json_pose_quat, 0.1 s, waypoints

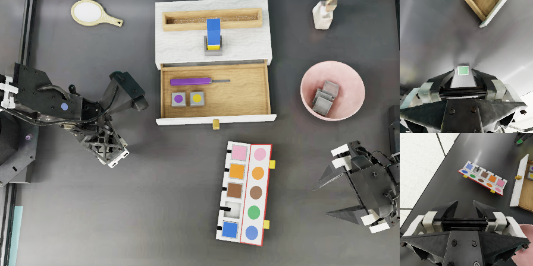R -113 -217 92, -28 65 -71, 92 40 0, 41. L 5 227 19, 0 0 -100, -73 -68 0, 49. Camera -164 -9 804, 23 4 -97, 3 -100 -4
{"right": {"position": [-0.113, -0.217, 0.092], "rotation": [0.319, -0.504, -0.775, -0.210], "gripper": 0.041}, "left": {"position": [0.005, 0.227, 0.019], "rotation": [0.003, 0.917, -0.399, 0.000], "gripper": 0.049}}

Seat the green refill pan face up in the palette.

{"right": {"position": [-0.113, -0.216, 0.092], "rotation": [0.320, -0.504, -0.775, -0.208], "gripper": 0.042}, "left": {"rotation": [-0.001, 0.915, -0.403, 0.001], "gripper": 0.050}}
